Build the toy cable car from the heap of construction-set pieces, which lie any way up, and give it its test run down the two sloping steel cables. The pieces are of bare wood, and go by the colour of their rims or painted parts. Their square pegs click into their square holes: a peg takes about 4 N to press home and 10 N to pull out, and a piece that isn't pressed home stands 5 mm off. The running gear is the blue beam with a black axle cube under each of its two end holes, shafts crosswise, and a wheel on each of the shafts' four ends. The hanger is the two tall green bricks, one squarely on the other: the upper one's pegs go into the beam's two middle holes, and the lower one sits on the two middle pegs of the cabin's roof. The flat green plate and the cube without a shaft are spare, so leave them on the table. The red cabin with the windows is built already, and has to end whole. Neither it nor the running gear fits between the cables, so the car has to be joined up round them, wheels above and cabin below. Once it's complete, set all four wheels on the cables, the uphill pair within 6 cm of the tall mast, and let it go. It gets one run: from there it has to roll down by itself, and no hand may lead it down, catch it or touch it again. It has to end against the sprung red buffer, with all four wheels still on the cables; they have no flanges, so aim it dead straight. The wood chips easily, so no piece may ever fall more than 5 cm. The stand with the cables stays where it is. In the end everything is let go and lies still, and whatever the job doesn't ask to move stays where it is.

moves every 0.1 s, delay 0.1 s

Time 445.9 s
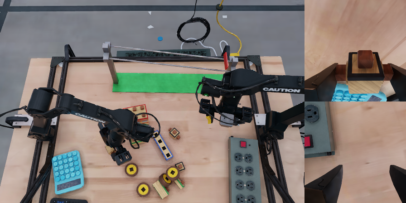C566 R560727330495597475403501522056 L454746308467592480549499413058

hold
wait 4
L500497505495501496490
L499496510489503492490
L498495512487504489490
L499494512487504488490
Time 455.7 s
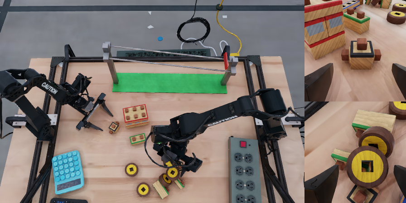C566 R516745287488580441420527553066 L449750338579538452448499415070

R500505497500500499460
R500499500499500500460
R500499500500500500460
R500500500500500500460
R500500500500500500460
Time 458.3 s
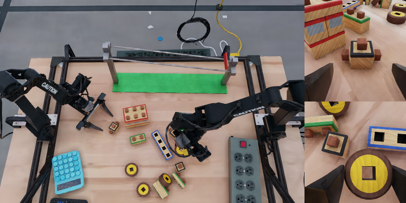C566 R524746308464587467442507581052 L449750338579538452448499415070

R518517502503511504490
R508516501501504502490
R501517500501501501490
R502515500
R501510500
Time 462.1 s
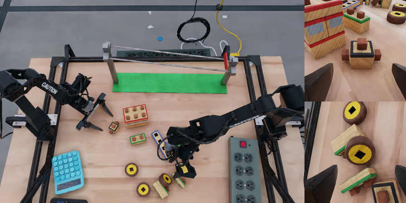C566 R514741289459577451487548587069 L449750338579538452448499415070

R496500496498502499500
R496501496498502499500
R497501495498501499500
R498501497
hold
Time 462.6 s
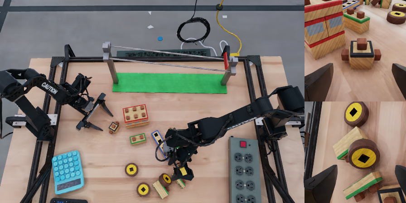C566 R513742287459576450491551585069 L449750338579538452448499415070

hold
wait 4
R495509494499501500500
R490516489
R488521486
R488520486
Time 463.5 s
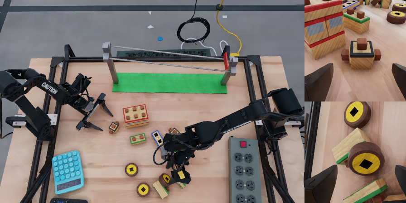C566 R510746284459576449491552585069 L449750338579538452448499415070

R492512492
R498504497499501500460
R499500501500501500460
R500501501500500500460
R500500501500500500460
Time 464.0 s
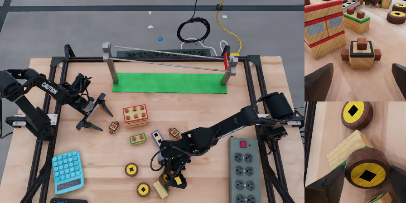C566 R508751281458575449492552585051 L449750338579538452448499415070

R500500500500500500460
R500501500500500500460
R500490500
R500480500
R500474500
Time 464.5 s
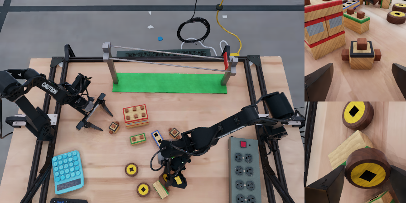C566 R508748281459575449492552585051 L449750338579538452448499415070

R500474500
R501485500
R500495500
R500500500
hold
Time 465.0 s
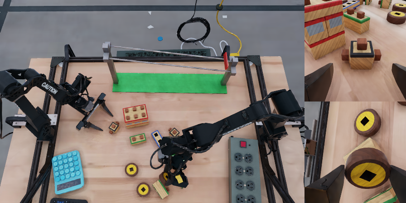C566 R508741281458575449491552585051 L449750338579538452448499415070

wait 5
R506496514504502495490
R511493528508505491490
R511493527508505491490
R512492525507504492490
R516490527507504491490
R517491527507504491490
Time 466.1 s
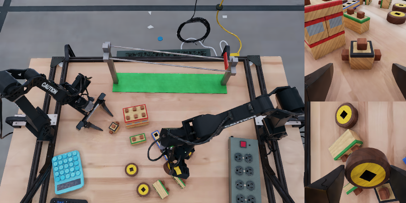C566 R514737293468586461505543590051 L449750338579538452448499415070

R519490525506503491490
R522488525506503490490
R522486526507503490490
R522493527508503488490
R523500529508503486490
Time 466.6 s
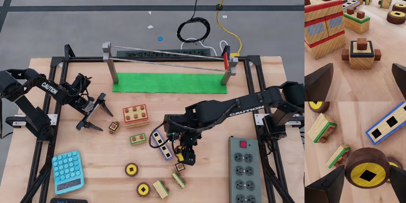C566 R523731305480594471515532594051 L449750338579538452448499415070

R516502521505502490490
R510513519505502490490
R508523520506502488490
R508522519506502489490
R509521519506501489490
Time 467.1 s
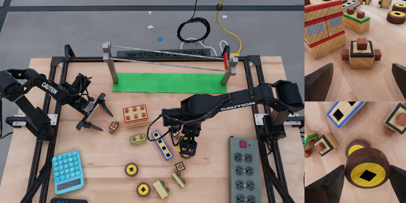C566 R530737316499598482524518595051 L449750338579538452448499415070

R511523522506501486490
R510519518504501488490
R511519518504501489490
R513522519505501487490
R510517514503501490490
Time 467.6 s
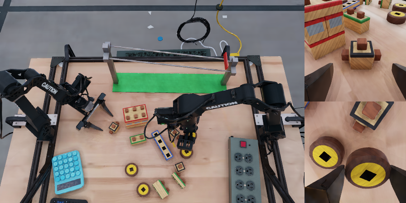C566 R535747325518598489527505596051 L449750338579538452448499415070

R504513506501500496490
R501516501
R500515501
R500509501
R500503500
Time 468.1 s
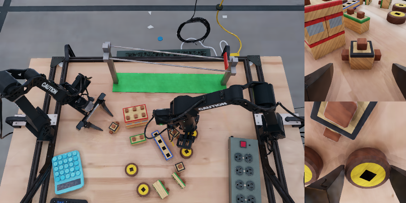C566 R537754328525597491528501596051 L449750338579538452448499415070

R501502500
R501502500501500499514
R501502500501500499514
R501502500500500500512
hold
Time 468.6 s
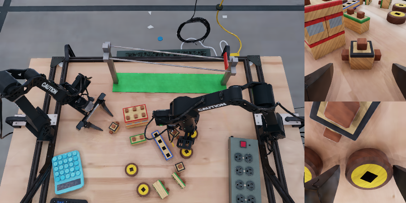C566 R537755327525596492528501596064 L449750338579538452448499415070

hold
hold
hold
R495482502
R492465503
R495473502
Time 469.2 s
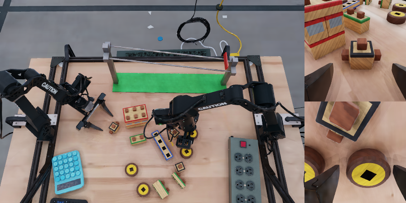C566 R535749328524597492528501596064 L449750338579538452448499415070

R499491501
hold
hold
hold
R495496492499495506500
R490492484499491512500
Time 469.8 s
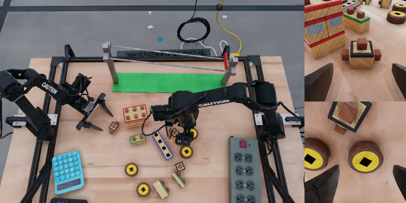C566 R535746328524597492527502596064 L449750338579538452448499415070

R487489480498489515507
R488488480498489515507
R489487480498489515507
R489486480498488515500
R490485479498488515505
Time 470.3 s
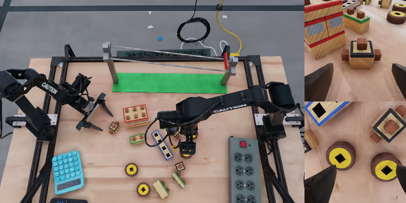C566 R529741319501600491508509599072 L449750338579538452448499415070

R491485479498489515500
R490487478498489515505
R489489476498488515500
R484499474497488515500
R480509473497489515500
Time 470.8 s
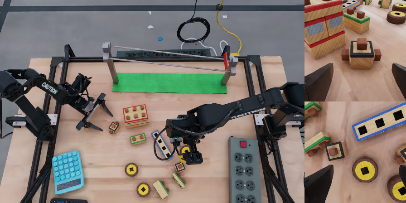C566 R523735307477596485484511598078 L449750338579538452448499415070

R486509483499493509500
R487509483499493509500
R484512478498492511500
R487512480498493509500
R488510479498493510500
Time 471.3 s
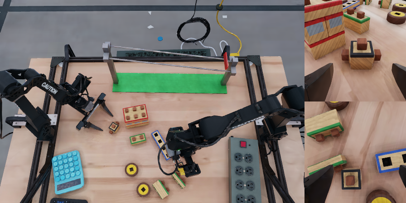C566 R515740297461589478468510594078 L449750338579538452448499415070

R486511475498491513500
R490509480498493509500
R493507483498494508500
R494507482498494509500
R494507480498494509500
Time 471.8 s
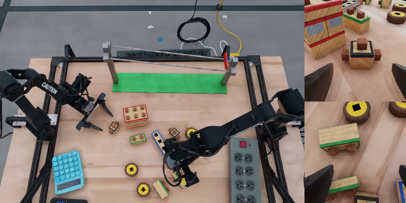C566 R511745287451581470456507589078 L449750338579538452448499415070

R497504488499496505500
R499503491499497504500
R499502490499496505500
R499502490499496505500
R499502492500497504500
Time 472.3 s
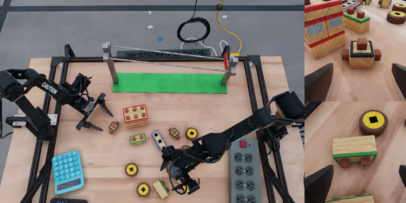C566 R509746280444575463448503585078 L449750338579538452448499415070

R500502494499498503500
R499501495
R500502494500498502500
R500501495500498503500
R500501496499498503500
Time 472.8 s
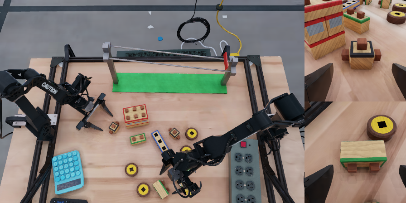C566 R509747277443572461445502584078 L449750338579538452448499415070

R500501497
hold
hold
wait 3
R492507495
R485515491
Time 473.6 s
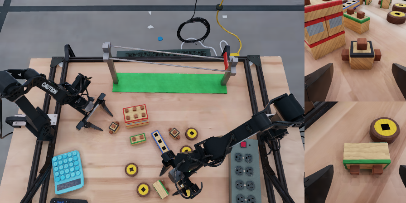C566 R509748276442571460444501583078 L449750338579538452448499415070

R483519488
R484518489
R491511493
R496504498500500500460
R499500500500500500460
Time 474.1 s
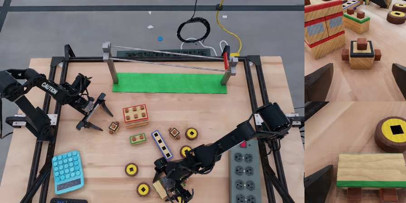C566 R502755272442571459443501582072 L449750338579538452448499415070

R500499500500500500460
R501500500500500500460
R500500500500500500460
R500500499500500500460
R500489500
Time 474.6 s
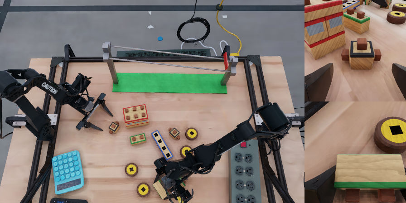C566 R502755272442571459443501582063 L449750338579538452448499415070

R500480500
R499474501
R500474499
R501485500
R500495501
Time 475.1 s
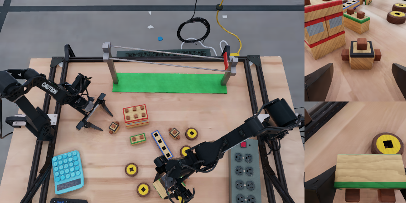C566 R502746272442571459443501582063 L449750338579538452448499415070

hold
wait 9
R499497512507497503490
R497494523514495507490
R497494530518493508490
R498494530517493507490
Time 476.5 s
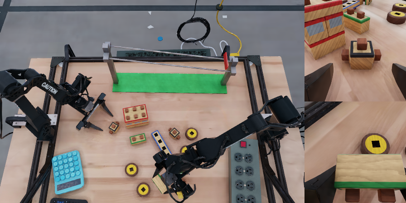C566 R501743279439572467439485578063 L449750338579538452448499415070

R498493530517493507490
R498493531518494507490
R500494531518493506490
R501494530518493505490
R502493530518493504490
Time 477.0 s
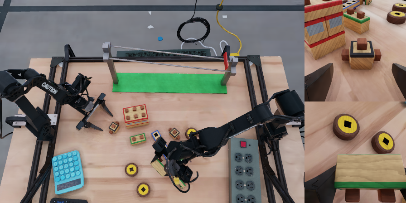C566 R501740294435573479433458561063 L449750338579538452448499415070

R503494529518493503490
R503493529518493503490
R504493529519493503490
R505493529519493502490
R506494529519492501490
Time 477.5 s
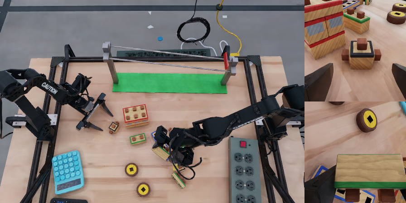C566 R502737307433574493430440538063 L449750338579538452448499415070

R507495530519492499490
R508494529519493499490
R508493528518493499490
R509494528518493498490
R510494528518493497490
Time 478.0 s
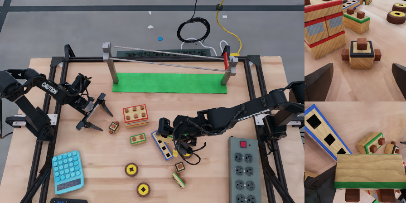C566 R506734321434574507426433508063 L449750338579538452448499415070

R511494526518492497490
R512494526518492496490
R512495526518493496490
R512495526518493495490
R513496525518493494490
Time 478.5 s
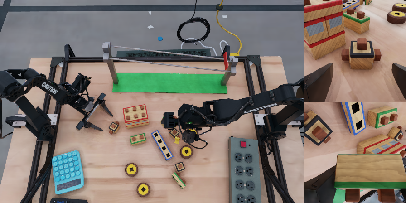C566 R511731335436574521423440477063 L449750338579538452448499415070

R513500525518493494490
R513507524518492493490
R513515524517492492490
R513521524516493491490
R514525523516493491490
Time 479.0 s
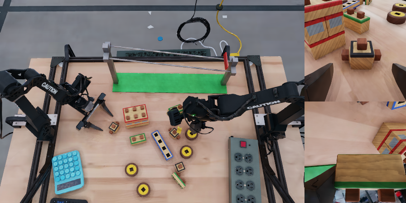C566 R519735348442573536422463450063 L449750338579538452448499415070

R515525522516493491490
R517524521516493490490
R519524521516493489490
R519524519514494489490
R519523517513495490490
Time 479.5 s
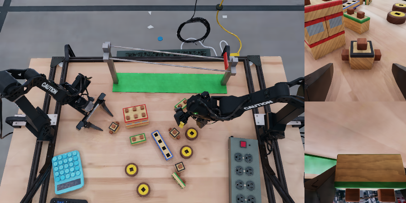C566 R526745357448572547425489434063 L449750338579538452448499415070

R511520509507496494490
R505520504503498498490
R501515501
R500509500
R500504499
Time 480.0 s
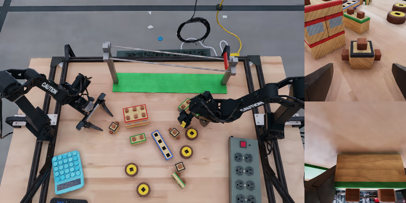C566 R530754361450570551428500431063 L449750338579538452448499415070

R501502500
R501501500500500499514
R501501499499500499514
R501502500499500499512
hold
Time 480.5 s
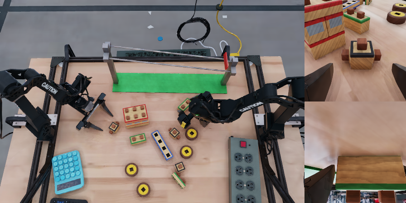C566 R530755361451571551428500431075 L449750338579538452448499415070

hold
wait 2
R506492494
R511484488
R514480485
R515480486
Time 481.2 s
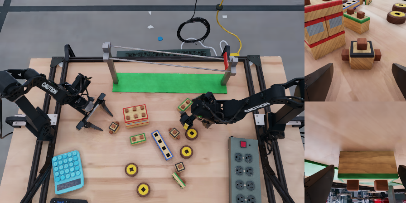C566 R533751358451571550428500430076 L449750338579538452448499415070

R509489492
R503497497
hold
hold
hold
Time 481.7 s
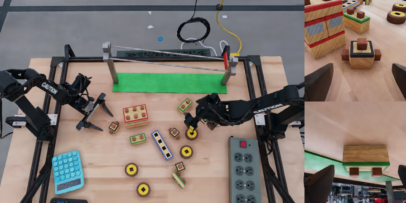C566 R536747355451571551428500431076 L449750338579538452448499415070

R490494492497501499485
R479488483493501498485
R476485481492501498491
R479488479491501497488
R478488475491502497489
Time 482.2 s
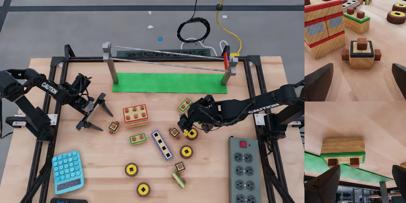C566 R529743349454576545427496432060 L449750338579538452448499415070

R481490477492502497493
R482495475492502496500
R482499472491503495500
R483500471491503496500
R484501470492504495500
